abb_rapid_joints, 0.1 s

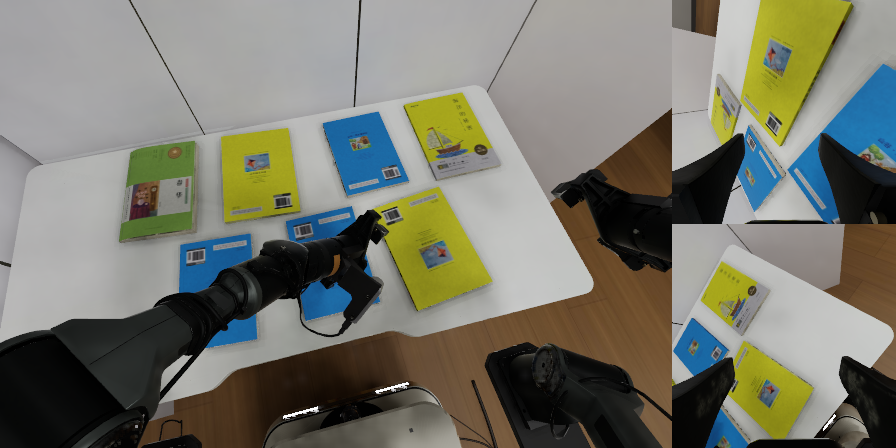R joints -35 49 -37 10 47 21, 206 -404 230, 53 -19 -82, -75 -57 -35, 99. L joints -47 115 -61 76 -14 20, 272 -101 104, 25 -68 -69, -39 58 -71, 70. Camera 93 9 664, 39 -9 -92, -23 -97 0
T_ROB_R: MoveAbsJ [-35.0,49.0,-36.5,9.7,47.1,20.8], vmax, fine, tool0;
T_ROB_R: g_MoveTo 99.4;
T_ROB_L: MoveAbsJ [-47.2,115.1,-61.1,76.1,-14.1,20.3], vmax, fine, tool0;
T_ROB_L: g_MoveTo 69.7;

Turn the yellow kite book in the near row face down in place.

T_ROB_R: MoveAbsJ [-30.5,42.0,-34.0,8.1,50.5,17.3], vmax, fine, tool0;
T_ROB_R: g_MoveTo 99.5;
T_ROB_L: MoveAbsJ [-45.5,99.7,-49.0,59.9,-4.6,16.4], vmax, fine, tool0;
T_ROB_L: g_MoveTo 76.8;
